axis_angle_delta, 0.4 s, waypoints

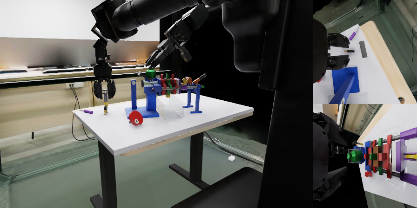R 416 175 221, 26 65 -71, -93 37 0, 82. L 541 336 82, 7 -4 -100, -48 -88 1, 28. Camera -407 690 313, 79 -55 -26, -57 -82 0

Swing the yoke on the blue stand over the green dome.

right position: 1.2 2.9 -3.2; rotation: 0.82 0.51 -0.26 0.2; gripper: 8.2
left rotation: 0.21 -0.24 0.95 0.1; gripper: 2.8
